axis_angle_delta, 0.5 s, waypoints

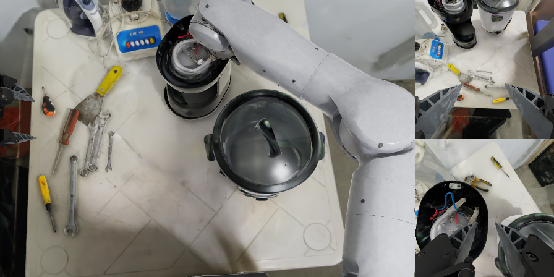R 550 -61 273, 19 -12 -97, -53 -85 0, 35. L 415 365 298, 4 -47 -88, -100 -8 0, 82. Camera 95 10 1150, 29 -2 -96, -6 -100 0

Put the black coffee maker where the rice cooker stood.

right position: -0.2 -0.2 -4.7; rotation: -0.05 0.24 0.97 1.3; gripper: 3.4
left position: 0.0 0.0 0.0; gripper: 8.3
